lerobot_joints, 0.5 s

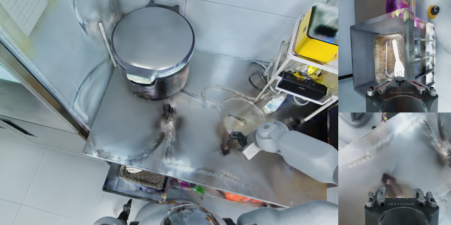R joints -84 -53 26 128 26 8 -26, 353 -271 750, 21 17 -96, 74 61 27, 63. L joints 116 -56 -7 -91 66 14 -9, 153 244 324, 65 -18 -73, -71 20 -68, 0. Camera 65 41 1821, 39 -2 -92, -3 -100 1
{"right_j1.pos": -84.2, "right_j2.pos": -53.4, "right_j3.pos": 26.2, "right_j4.pos": 127.9, "right_j5.pos": 25.7, "right_j6.pos": 7.7, "right_j7.pos": -26.3, "right_grip.pos": 62, "left_j1.pos": 115.8, "left_j2.pos": -56.4, "left_j3.pos": -7.2, "left_j4.pos": -91.3, "left_j5.pos": 66.4, "left_j6.pos": 14.0, "left_j7.pos": -8.6, "left_grip.pos": 0}

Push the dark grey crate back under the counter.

{"right_j1.pos": -84.2, "right_j2.pos": -53.4, "right_j3.pos": 26.2, "right_j4.pos": 127.9, "right_j5.pos": 25.7, "right_j6.pos": 7.7, "right_j7.pos": -26.3, "right_grip.pos": 63, "left_j1.pos": 115.6, "left_j2.pos": -60.7, "left_j3.pos": -6.6, "left_j4.pos": -78.4, "left_j5.pos": 67.6, "left_j6.pos": 10.6, "left_j7.pos": -27.1, "left_grip.pos": 0}
